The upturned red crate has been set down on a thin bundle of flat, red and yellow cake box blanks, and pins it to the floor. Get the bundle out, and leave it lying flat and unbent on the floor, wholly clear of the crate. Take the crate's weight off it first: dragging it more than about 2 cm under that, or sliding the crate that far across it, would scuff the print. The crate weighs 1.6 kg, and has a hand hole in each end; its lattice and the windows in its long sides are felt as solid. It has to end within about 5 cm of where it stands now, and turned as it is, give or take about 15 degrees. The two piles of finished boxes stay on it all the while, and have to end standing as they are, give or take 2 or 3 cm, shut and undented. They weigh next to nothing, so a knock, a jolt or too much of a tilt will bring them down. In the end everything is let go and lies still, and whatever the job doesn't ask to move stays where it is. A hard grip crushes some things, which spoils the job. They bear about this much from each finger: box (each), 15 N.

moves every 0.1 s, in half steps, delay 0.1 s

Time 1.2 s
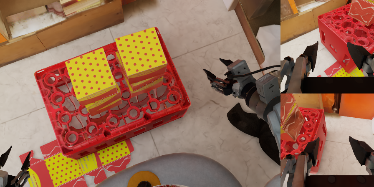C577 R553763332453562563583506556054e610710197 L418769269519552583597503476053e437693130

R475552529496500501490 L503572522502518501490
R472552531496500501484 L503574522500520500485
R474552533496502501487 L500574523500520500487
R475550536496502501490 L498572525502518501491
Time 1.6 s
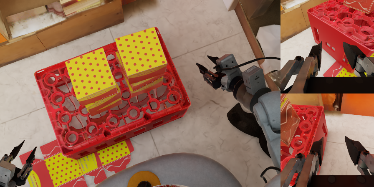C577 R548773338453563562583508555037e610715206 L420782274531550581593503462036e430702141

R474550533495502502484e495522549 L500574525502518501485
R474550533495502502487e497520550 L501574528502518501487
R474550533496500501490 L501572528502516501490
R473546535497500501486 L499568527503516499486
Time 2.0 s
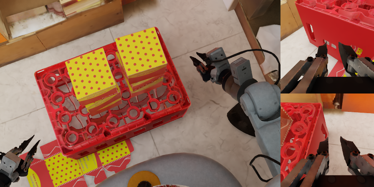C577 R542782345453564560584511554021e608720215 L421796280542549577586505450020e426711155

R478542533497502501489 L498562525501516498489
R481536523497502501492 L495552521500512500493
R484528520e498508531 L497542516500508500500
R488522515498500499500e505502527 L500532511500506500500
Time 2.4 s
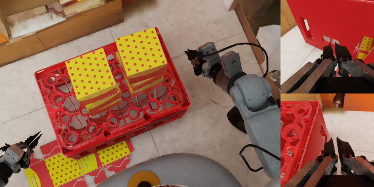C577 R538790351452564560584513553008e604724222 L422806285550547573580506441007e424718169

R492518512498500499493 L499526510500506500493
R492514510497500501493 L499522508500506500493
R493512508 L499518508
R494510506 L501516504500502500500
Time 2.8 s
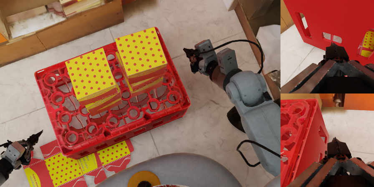C577 R536793354453565559584513553000e604725226 L422811287553547571578506438000e423720177

R494508504 L502512505500504500500
R494508504e508498513 L500512506
R494508506e509496516 L500510506500504500500
R496508505498500499500 L502512505
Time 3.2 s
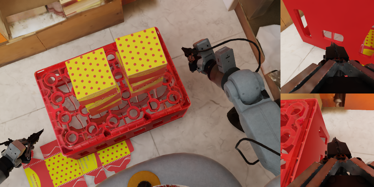C577 R535794355452565559584514553000e604725228 L422813288554547570576507436000e423721181

R497506503 L501508504
L502504501
hold
hold
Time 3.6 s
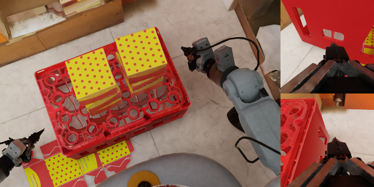C577 R535795356452565559584514552000e604725230 L422815288555547569576506435000e423722183

hold
R493500502 L507504509
R488500504 L514510520
R476500507 L524516534
R472502507 L528522540
R466500505 L532524543
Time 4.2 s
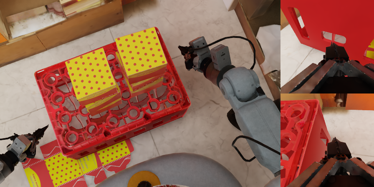C577 R532795357452566559584514552000e602726231 L425817293555547569576507435000e425723187

R467500503 L532526543
R471500498e500500511 L527526537
R478500496e507498511 L523522531
R488500498 L511516517
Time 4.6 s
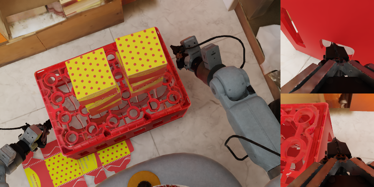C577 R526795357453566559584515552000e600727232 L432822301555547569576507435000e428725196

R490496499 L508508513
R492496499 L508508513
R496498501 L507498511
R501498503e518492510 L505490504
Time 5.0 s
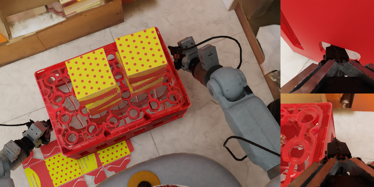C577 R524795356452566559584514552000e600727233 L434824304555547569576506435000e429726199

R506498502e521490512 L503482503
R508500503 L502480505
R506500502 L502480505
R506500502 L501476509
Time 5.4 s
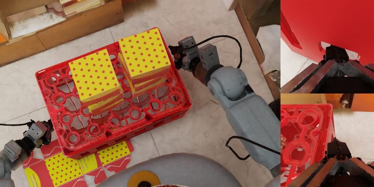C577 R525795357452566559584514552000e603726234 L435823303555548568576505435000e429726197

R506500502 L500478513
R506498502e518492510 L499478515506498500500
R507498505e521490512 L498476512
R505500504 L499478510
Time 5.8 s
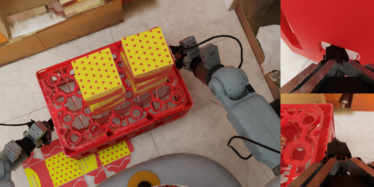C577 R525795357452566559584515552000e604725235 L435822303555548568576506435000e429726195

L498482512
L498486512
L498486512
L498486512
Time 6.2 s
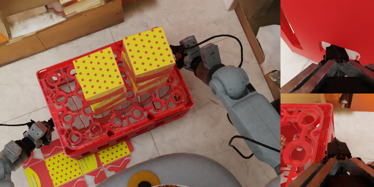C577 R526795357452566558584514552000e605725236 L435821303555548569576506435000e429726193

L497490509
L498494506
L499496504
L499496504
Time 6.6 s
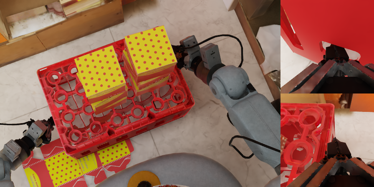C577 R526795357452566559584514552000e605725236 L435819304555547569576507435000e429726193

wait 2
R506500502 L505498504
R513500505501502498500 L511498506
R532500511501504496500 L526500509
R546500518501506496500 L542504513
R561498526502506494500 L564504518
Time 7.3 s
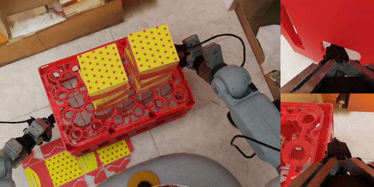C577 R529795359454566560585513551000e607724236 L436819306554547570577508436000e430726193

R567500526502506494500e530482511 L572502523
R573500528502508494500e532480511 L576502525
R575502528503508492500 L575502528498504499500
R554502521502506494500 L557502518
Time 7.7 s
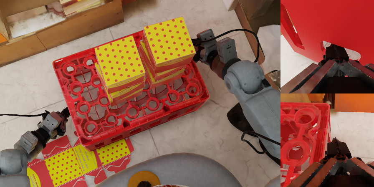C577 R542795364459566563588509547000e611721238 L448819312554547570577507436000e435728193

R557502520502506494500 L556500522501504498500
R564500523502508494500 L560502528
R560500523502506494500 L561504526500504500500
R560500523504506495500 L565500527500506500500
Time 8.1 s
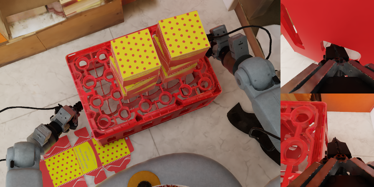C577 R553795368465567565590505544000e614720239 L458819317555547569576507435000e439730196

R567500526502508494500 L563500533
R562502522502508494500e521484512 L560498529501504498500
R560500523502506494500e521484514 L563496531501506498500e506502530
R566502523503506492500 L562502535500506500500e504500535
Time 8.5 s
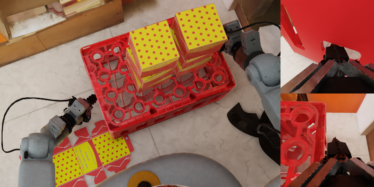C577 R565795373470567568592501540000e617717240 L469819323556546569575507434000e443731200

R558500522502506494500 L556504528500506500500
R560498523502506494500 L560504529498506499500
R565498527502508494500 L561506532497506501500
R554498521502506494500 L550500526
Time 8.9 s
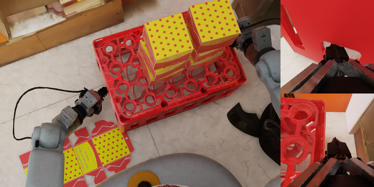C577 R576795377475567570593497536000e619716242 L478819330558547567573507432000e444731206

R545498518503504497500 L549500524501506498500
R543498517503504497500 L541506521e498494535
R537498515501504496500 L536502517e493494527
R522498510 L529510508
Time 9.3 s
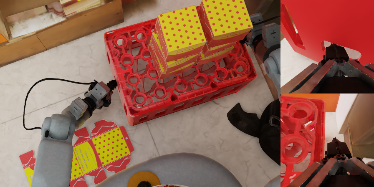C577 R585795381479567572594494533000e621714243 L486818335559546566572507431000e446731213

R516498508501502498500 L518522504497504501500
R509498503 L516524502
R501496503 L515518501
R496498501 L510520497
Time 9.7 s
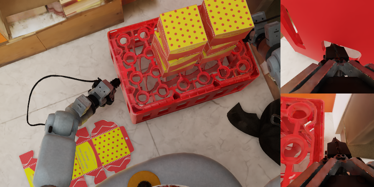C577 R587795382480567572595493532000e621714244 L488821337560547565571507430000e446730217

R494500498 L506518496e493494519
R496498499 L508510496e489494513
R494500498 L508508496
R494500498 L506512496
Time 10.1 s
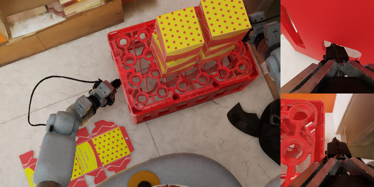C577 R586795382481566572595493532000e621714244 L488824337560547565571507430000e446729220

R495500496e506494502 L505512498
R494500498e508494503 L506518494
L507516492
L506516489
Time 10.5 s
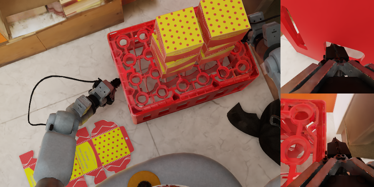C577 R586795381481567572595493532000e621714244 L488824338560546566571507430000e446728223

L504514489
L505514487
L505514487
L505514487
L504512489
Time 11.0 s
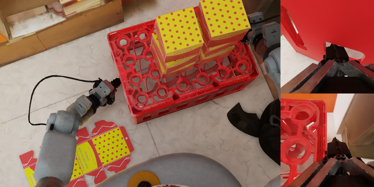C577 R585795381481567572595493532000e621714244 L488824338560546565571507430000e447728223

L501512490
L500508494
L499504496
hold
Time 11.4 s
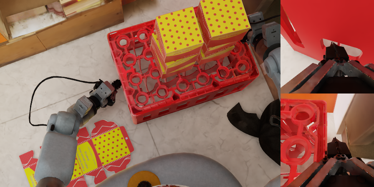C577 R585795381481567572595493532000e621714244 L489826337560547565570507429000e447729223

hold
hold
hold
L491492490
L481486481
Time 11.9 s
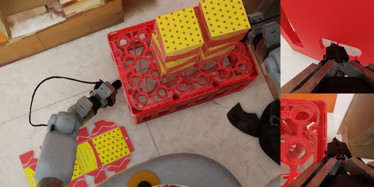C577 R585795381481567572595493532000e621714244 L489826336561547564570507429000e446729221

L465476467
L459464460
L469470472
L485482465495506509514
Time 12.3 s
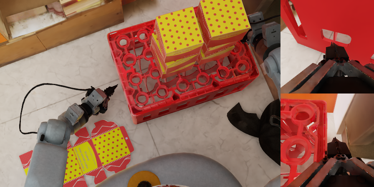C577 R585795381481567572595493532000e621714244 L482822329560548564570506429000e440729210

L491490446488510517510e449486446
L494498432486512521519e448484443
L507502431486514521512
L511502445488512517508
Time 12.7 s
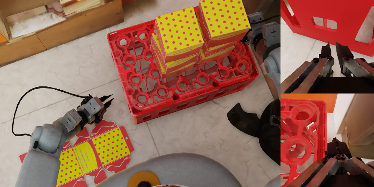C577 R585795381481567572595493532000e621714244 L479823317557561555565508424014e431727201

L508506446488512517514
L511512438484512520513
L512512441486512516509
L517512445488512515515
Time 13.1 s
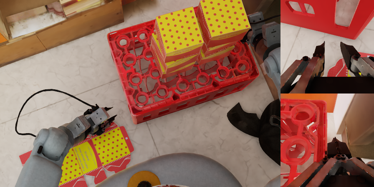C577 R585795381481567572595493532000e621714244 L480826304552574543557507418029e427725195

L514518441484512520513
L518516443486510516509
L522514450488510515515
L520522450488510517513
